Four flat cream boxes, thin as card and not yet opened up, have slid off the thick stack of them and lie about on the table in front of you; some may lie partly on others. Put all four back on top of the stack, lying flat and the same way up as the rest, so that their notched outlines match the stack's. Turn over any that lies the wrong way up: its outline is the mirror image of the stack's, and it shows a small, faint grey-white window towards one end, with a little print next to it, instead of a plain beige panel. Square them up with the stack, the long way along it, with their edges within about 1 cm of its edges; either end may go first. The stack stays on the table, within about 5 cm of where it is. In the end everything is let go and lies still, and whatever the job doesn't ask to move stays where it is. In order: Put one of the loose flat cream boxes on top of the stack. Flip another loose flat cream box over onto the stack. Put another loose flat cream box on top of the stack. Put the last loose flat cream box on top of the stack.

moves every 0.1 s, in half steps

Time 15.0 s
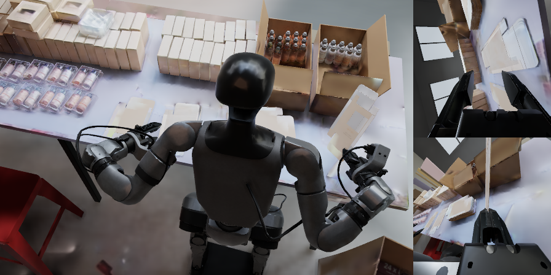C556 R594730395483538591590543499002e568716327 L459740414562539568475592470050e449711351

R471472557488448413499 L405504454495460497505e502462471
R471476557494446413499 L412514459496462499513
R471478559498446413499 L415522463496462501511
R471486555506446413499 L417532462496462503506
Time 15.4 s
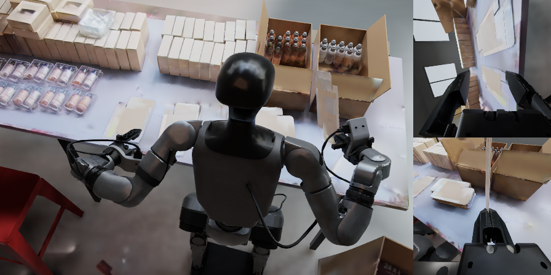C556 R588726404477553582595495530002e577711329 L446743408547539579484592464063e450707349

R471490555511444414499 L419542462496462503500e497488496
R470498551521446414499 L424550467498464502500e496496503
R467504550527448415499 L430562468496466503500
R463512540536454417499 L439564474501466504500
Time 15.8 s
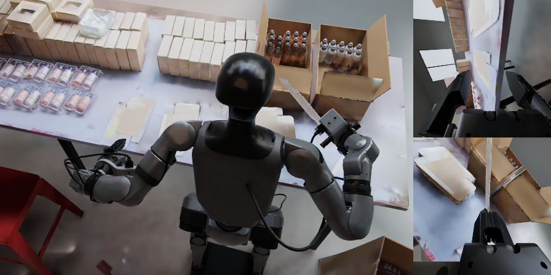C556 R582727413478556580568449553002e580710331 L434751404530538588492593463063e450709350

R459520537542458418499 L446566478501468504500
R453524528546464425499 L460558492507472503500
R453528520545472431499 L468550503510476500500
R449530513543480442499 L483534524508484500500
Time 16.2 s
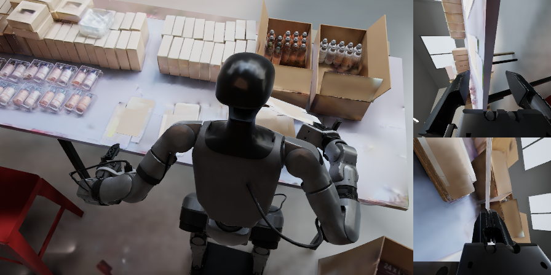C556 R575730417484542590530415544002e575713329 L429760407517530594498595470063e450716355

R445528509542484446499 L494524538502490500500
R438528505536488456499 L500514541
R433526502529488463499 L500506539
R433520502519488476499 L498502519e496496503
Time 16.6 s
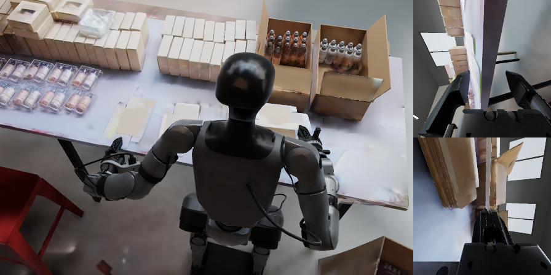C556 R566735417488527596506404528002e565717327 L429763416515529595499596471063e451720359

R437516501513488483499 L495500505e495492497
R458506503508492490499 L496502493
R476502503505496495499 L496502493
R486496503 L496500491
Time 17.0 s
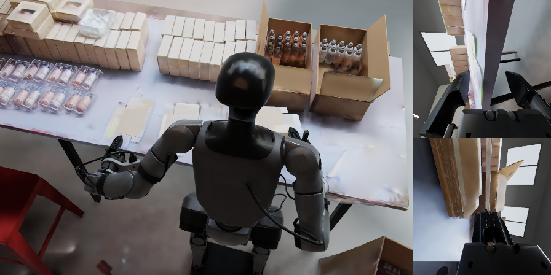C556 R561737417487524596499403525002e561718327 L429763416514529595499596471063e450719359

R491496504 L496500491
R493494504 L496500493
R493494504 L497500496
R493494504
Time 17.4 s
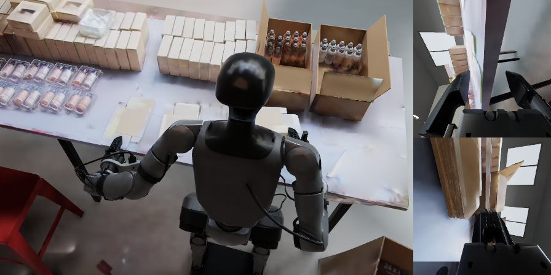C556 R560737417487524596499403524002e561718327 L429763416514530594499595470063e450719359

R495494503
R496496503
hold
hold
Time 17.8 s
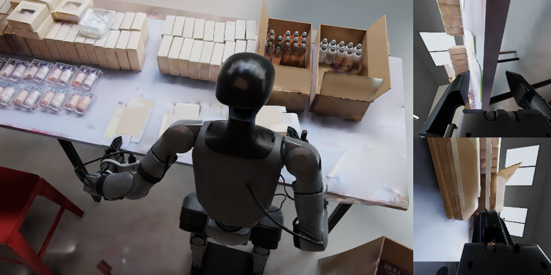C556 R560737418486523596499403523002e560719327 L429763416514530594498595470063e450719359

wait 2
R499512506 L500516500
R497522513 L502530498
R497530515498498500499 L504536497
R496532511 L503532495
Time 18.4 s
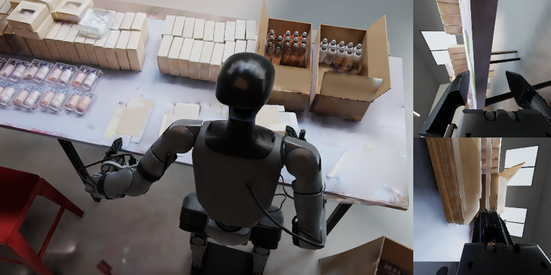C556 R559739420486522596499403522002e560721329 L429765416514528595499596472063e450720362

R497522505488498500514 L504524489
R498516500478500501508 L508522478494500501500
R500508500467500501512 L511520465494496501500
R500506502462500502506 L513520454494494499500
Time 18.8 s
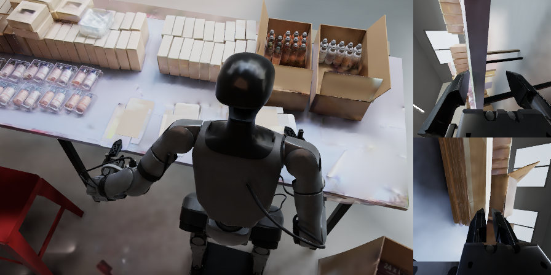C556 R558742420485536592498407536014e562722331 L429765414512524596499597476064e450721361

R502510498459500500509 L514522450494492499500
R503514493459502500505 L512522449494492499500
R504510479474502501500 L511504463498494498500
R502504469486502503500 L510490478500498498500
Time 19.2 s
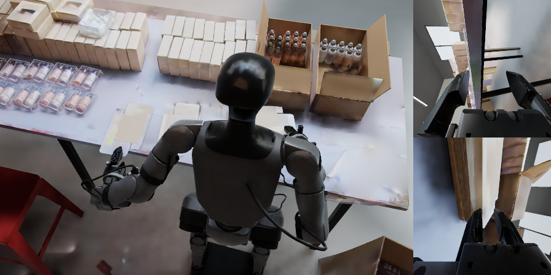C556 R558743420485552584499415553021e564724334 L429765408507522597500597478065e453721357

R500500453 L505472485514496497484
R502492451 L500456488530494496484e502494491
R501490467 L497456495540490498475e502504502
R502490489e487492488 L500470498536488499482
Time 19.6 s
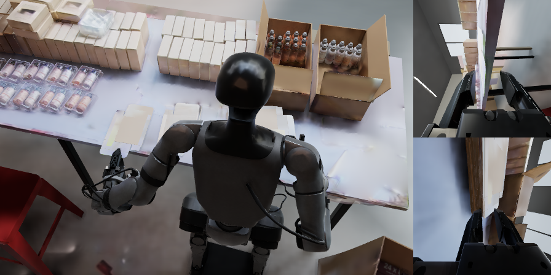C556 R558743412485554583500416555021e562718326 L429759406504507600502600493038e454720355

R502494500e488504500 L503484505524492499474
L506492511510496498482
R504504497 L506498507502500500474
R504504497 L505496505500500500482
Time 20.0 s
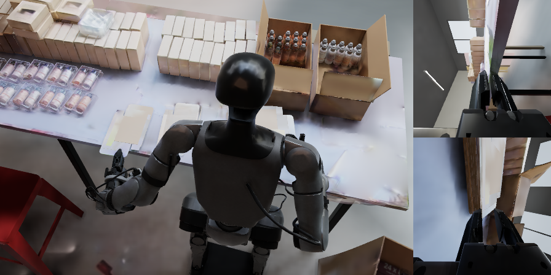C556 R558743412485553583499416554021e560718326 L430757407501499600503600501004e455721355

R502504498 L502496502500500500494
R502504498 L500494502
L502484502
L502472500
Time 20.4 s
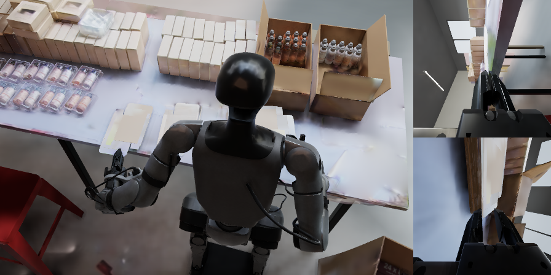C556 R559743411485554583499416554021e560718326 L430755407501500600502600500002e455720353

Re486506503 L509452512500504500498
Re486506503 L514440526502508500498
L513454524504508499498
L507476515
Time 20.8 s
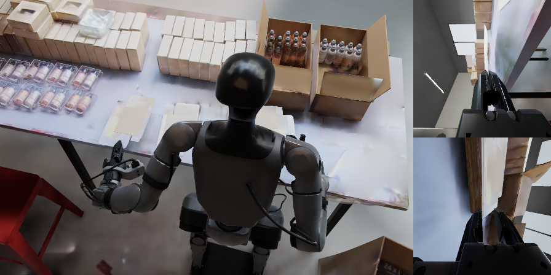C556 R559743411485554583499416555021e559719327 L431748410504500600502600500002e456717349

L503494504
L500496502
L502496502
hold
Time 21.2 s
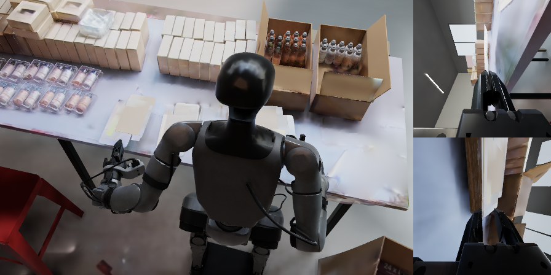C556 R559743411485554583499416555021e559719327 L431747410505499600502600501002e456717349

hold
hold
hold
R513496493500502502500 L526490505496514499498
R526492486501502506500 L551480512494530499498
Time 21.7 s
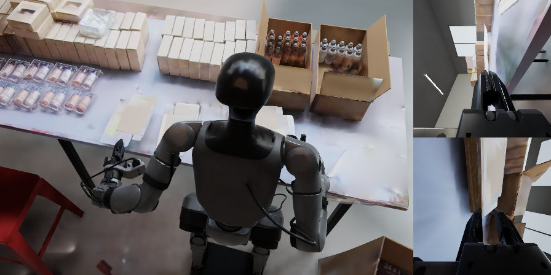C556 R560743411485554583500416554021e560718326 L433746410509501600502600499002e456716348

R547484488508508521511 L598462520491554498498
R562476493513516534511 L630452528489572498498
R568474494516520536523 L640456526489574498498
R570472492514518530518 L633464521491568498498
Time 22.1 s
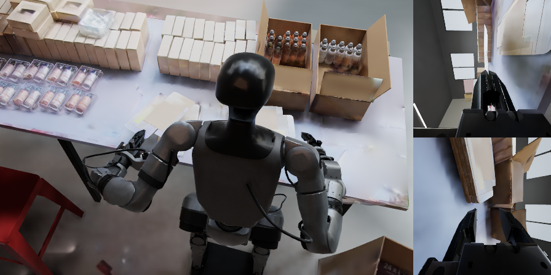C556 R569740409483545587519414548043e565714324 L453739414546507589500600492002e453710347

R564476485510518527527 L620474516495560497498
R561476481508518527519 L613480513497556496498
R563476477508520529524 L607488513497552496498
R568474476509522533515 L603492513499548496498
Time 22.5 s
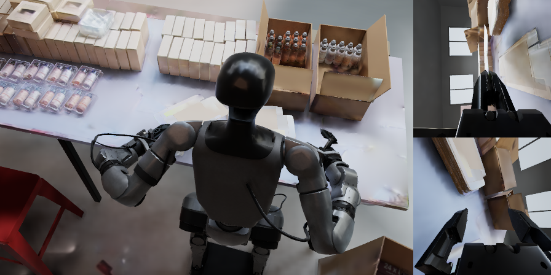C556 R579736406484538591538417541075e567710323 L472736417572509569497599490002e449710352

R562474475508520529508 L612494516502550498498
R555476478509518525500 L622498518502554498498
R536484486507510513500 L643498528502558502498
R521490492503506504500 L654500535503560504498
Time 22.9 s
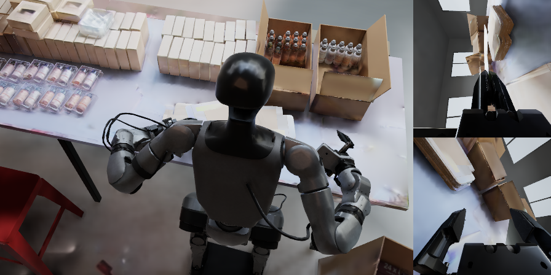C556 R586733403487532594552422534079e569708322 L490735421589509545494600493002e446715362

R511496496 L642498536502552508498
R509496496 L623498532499542513498
R508498498 L588502522495528513498
R508498498 L565500517494520511498
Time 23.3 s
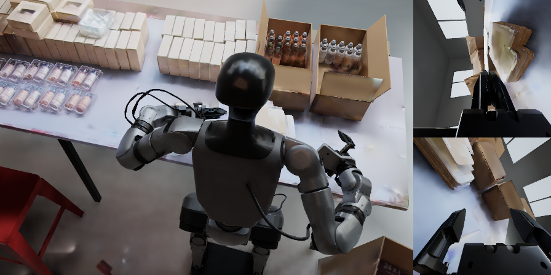C556 R586733403488532594553422534079e569707322 L513734428597515518485599499002e446721383

R506498499 L534504507495510507498
R504498497 L515500505
L505498503
L503494505
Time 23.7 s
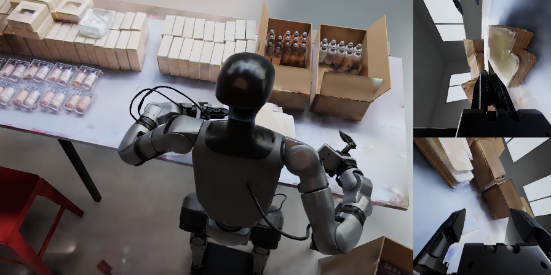C556 R587733402489533594552422534079e569707322 L516735428597518515482598497002e447721387

L503494505
L503494505
L503494505
L503496504
hold
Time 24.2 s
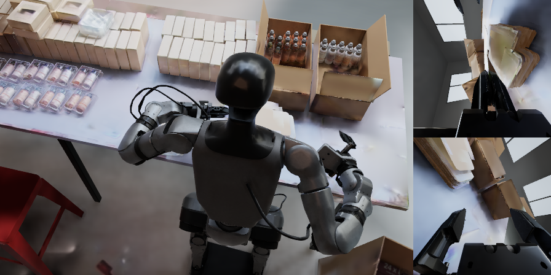C556 R587733402488533594552422534079e569707322 L516734428597517515483598498002e447721387

hold
hold
L512508500
L527520501500498500498
L529526500
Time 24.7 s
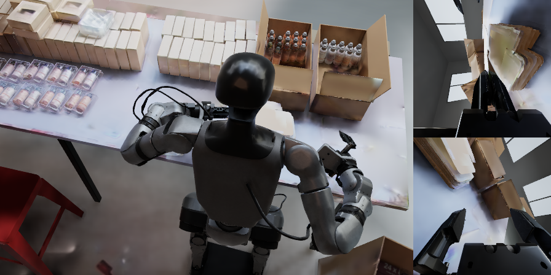C556 R587733402488533594552422534079e569707322 L519736429597517515484599498002e448723388

L520528500
L510520498501500514514
L506514499501500522508
L504510497501500536513
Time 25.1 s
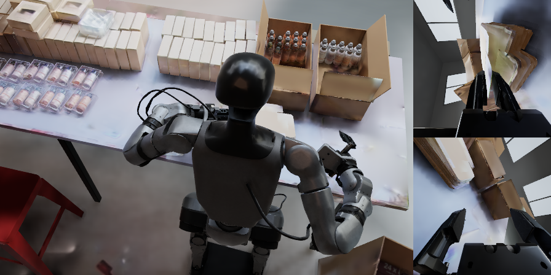C556 R587733402488533594552422534079e569707322 L520739429596524516476597498011e450724388

L505510497501502545507
L501514496500502549509
L501516496500500547505
L485512495498500529500
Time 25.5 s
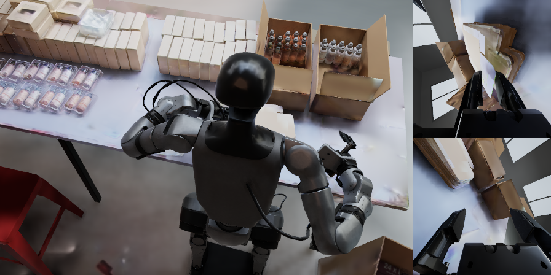C556 R587733402488533594552422534079e569707322 L520742429584552516448585499021e448720392

L473504496499500513500
L454498497
L447490501
L464490503
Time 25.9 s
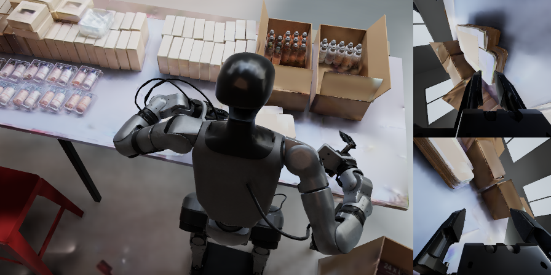C556 R587733402488533594552422534079e569707322 L513743428582556515444583497021e444716390

L485490505
L499494504
L498498502
L498498502
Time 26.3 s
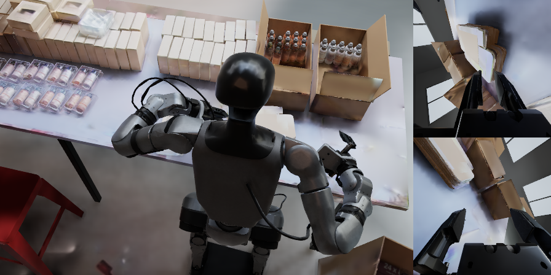C556 R587733402488533594552422534079e569707322 L512742428582555515445583498021e444715390

L498498502
hold
hold
hold
L484498501503496495500
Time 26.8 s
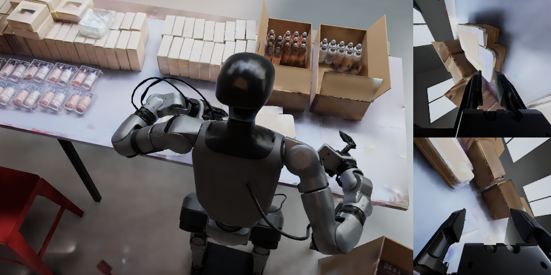C556 R587733402488532594552422534079e569707322 L512741428582554516445584498021e443715388

L469492500505494493500
L452496494510478481506
L447500489519464472506
L433502471523456471514
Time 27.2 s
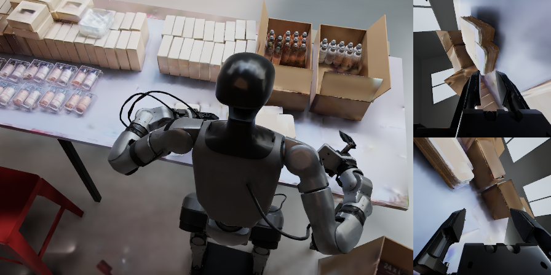C556 R587733402488532594552422534079e569707322 L503743425585542532458590492029e444716374

L424498459524456477511
L416492440520460486517
L414482432514464489512
L420478431511470494516
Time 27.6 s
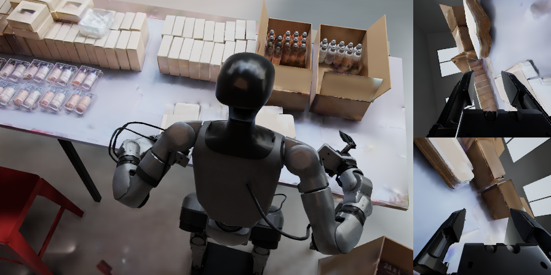C556 R587733402488532594552422534079e569707322 L488742415577529557471595490049e452712350

L427476433507472494510
L439484441504476497512
L444490446500478498507
L447502452498478498509
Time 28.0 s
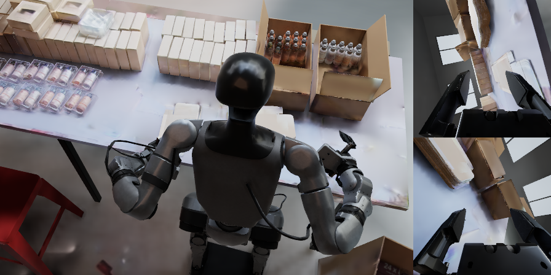C556 R587733402488532594552422534079e569707322 L477739405567525569475596489063e458704340

L449510453494476499506
L452522455492476500515
L452528457492474500512
L455540462490472502507
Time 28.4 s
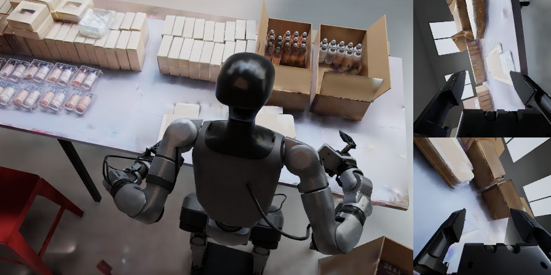C556 R587733402488532594552422534079e569707322 L469742399557526578478596484078e463702337

L460548463488472500500
L465558470488472500500
L468562476488474500500
L474566483487472499500
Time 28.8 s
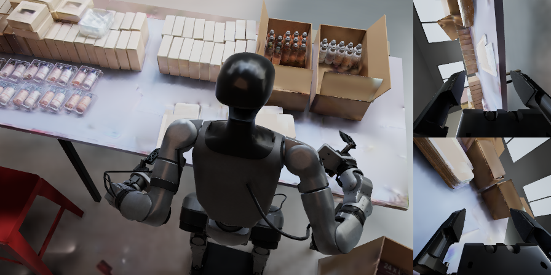C556 R587733402488532594552422534079e569707322 L463750396543529585482596477079e466706337

L477568488489470496500e507520505
L489564506492470491500e508526509
L497554523495470487500
L509540543496478489500
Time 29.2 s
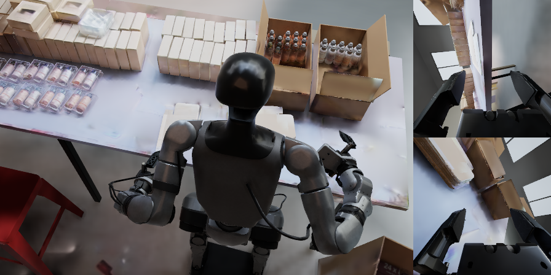C556 R587733402488532594552422534079e569707322 L461760400530528591491596473079e467712339

L515532552494488493500
L518522549495496497500
L519516543
L512510520
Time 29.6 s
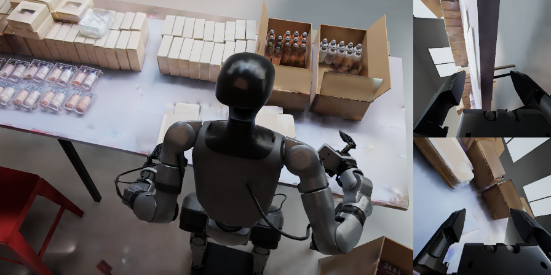C556 R587733402488532594552422534079e569707322 L463763409528529592494596472079e469718342

L509506504
L505504495
L507504494
L507502494
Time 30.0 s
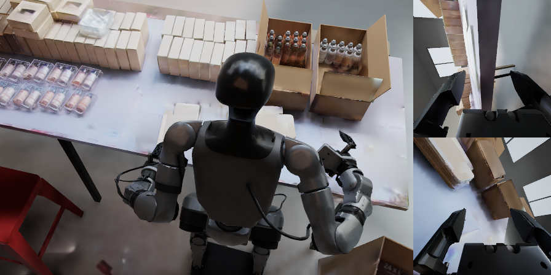C556 R587733402488532594552422534079e569707322 L464764410527529592494596472079e469718342

L505502495
L505502495
L504502497
hold
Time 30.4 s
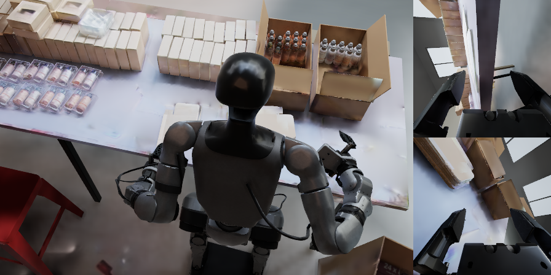C556 R587733402488532594552422534079e569707322 L464764410528529591494596471079e469718342

hold
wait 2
L498516500
L498532500
L498538498
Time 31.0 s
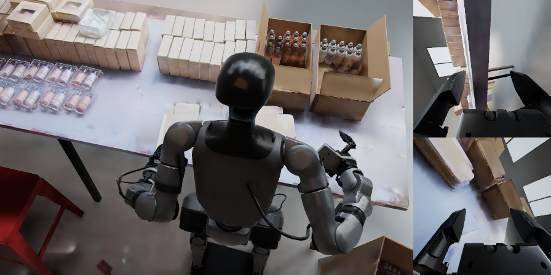C556 R587733402488532594552422534079e569707322 L464766410528528592495596472079e469720343

L498532498
L496524491
L492522483495498503500
L488520472495498503500
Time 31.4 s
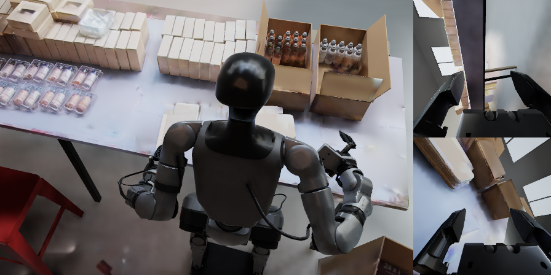C556 R587733402488532594552422534079e569707322 L464767410528524593496597476080e468721345

L482520461493496504500
L480520453493496504500
L478520453493496504500e482482493
L478520453492496502500e479484496
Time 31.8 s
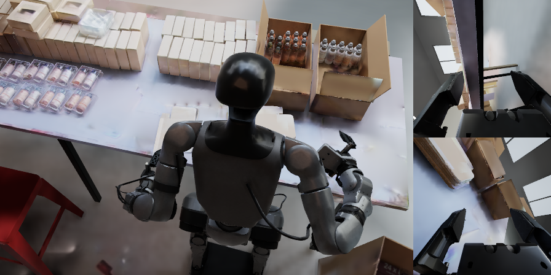C556 R587733402488532594552422534079e569707322 L461767405526522594496598478080e467719344

L480522451492496500500
L486504464496496499500
L491490475496498501500
L510468478512496498484
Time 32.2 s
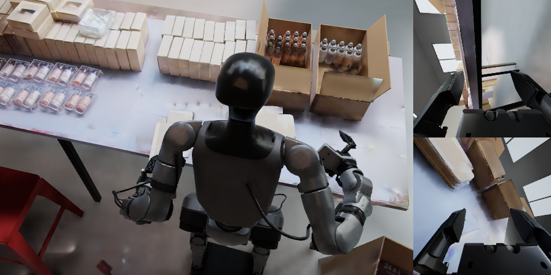C556 R587733402488532594552422534079e569707322 L459767400524522595497597478077e466717343

L524450479527494494484
L520448488539494492475
L513460493538496494483
L504480501522498496474
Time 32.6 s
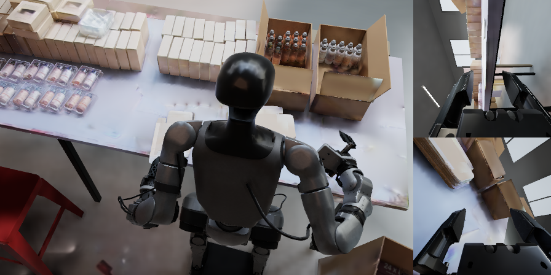C556 R587733402488532594552422534079e569707322 L462759398520502598502600497050e469716341

L505492503508500498482e492498502
L504496509500500500474e490494500
L503496514500500500482
L504496509500500500474
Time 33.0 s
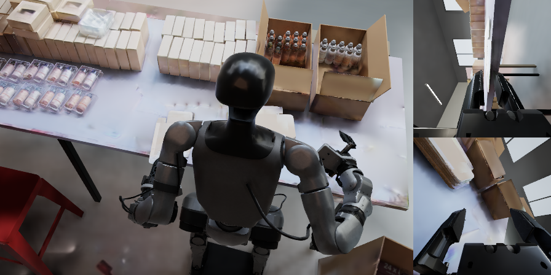C556 R587733402488532594552422534079e569707322 L462757400519499598503600501011e468716341

L503496504500502500482
L500496500500502500495
L500498498
L500484498
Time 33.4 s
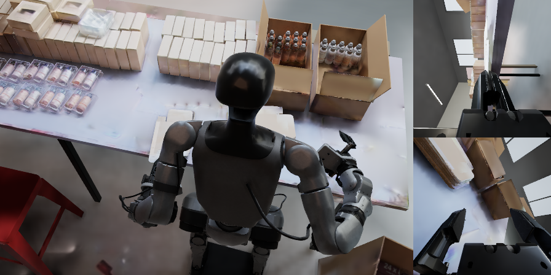C556 R587733402488532594552422534079e569707322 L462756400520498598502600501002e468715340

L502470498
L506452511500504500498
L511442524500508500498
L509458523502508500498
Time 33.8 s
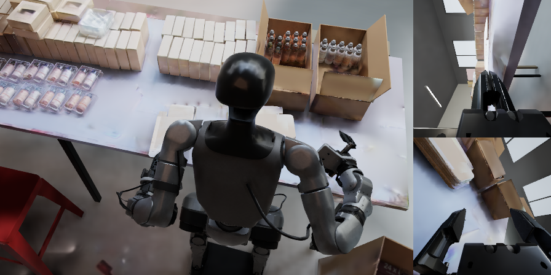C556 R587733402488532594552422534079e569707322 L464749402522499598502600500002e469711338

L505480513
L501496504
hold
hold
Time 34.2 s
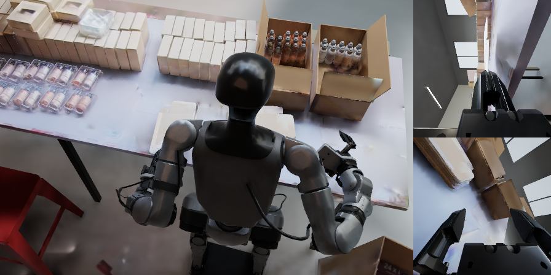C556 R587733402488532594552422534079e569707322 L464747403523499597503600501002e468710337

hold
hold
L508488507500514500498
L517476515498526500498
L532456526498546502498
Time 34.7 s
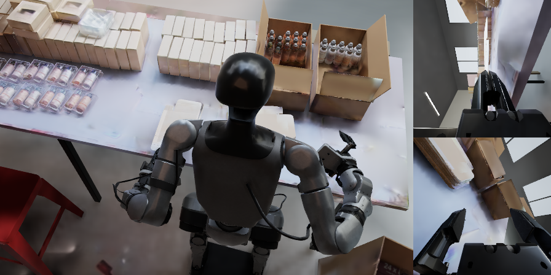C556 R587733402488532594552422534079e569707322 L466745405534500594502600500002e464708339

L543444532500558502498
L559444539500570502498
L568452541500574500498
L576468541498574498498
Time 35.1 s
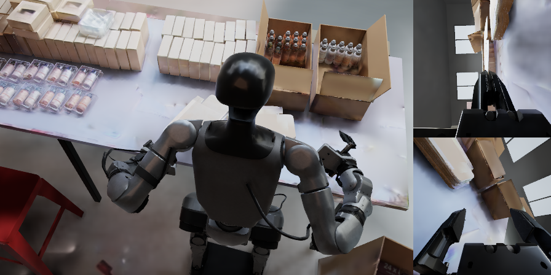C556 R587733402488532594552422534079e569707322 L476736411571501570499600499002e450706348

L578480541498572498498
L580492541493566497498
L578506539490562500498
L574510540490554502498
